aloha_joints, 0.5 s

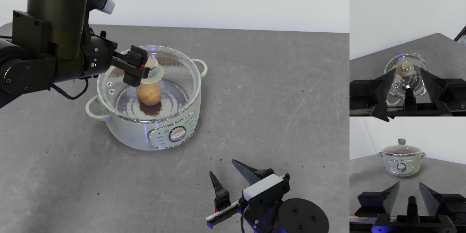R joints 32 80 12 55 1 -1, 308 -120 108, 83 49 -27, 51 -86 0, 50. L joints -26 97 89 -24 -2 0, 455 72 268, 74 -37 -56, -45 -89 -1, 67. Camera 75 -35 606, 58 3 -81, 5 -100 0
[-0.451, 1.686, 1.552, -0.427, -0.032, 0.008, 0.77, 0.552, 1.405, 0.202, 0.965, 0.015, -0.016, 0.57]

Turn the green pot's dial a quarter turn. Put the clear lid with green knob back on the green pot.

[-0.454, 1.701, 1.533, -0.466, -0.044, 0.003, 0.78, 0.552, 1.405, 0.202, 0.965, 0.015, -0.016, 0.59]
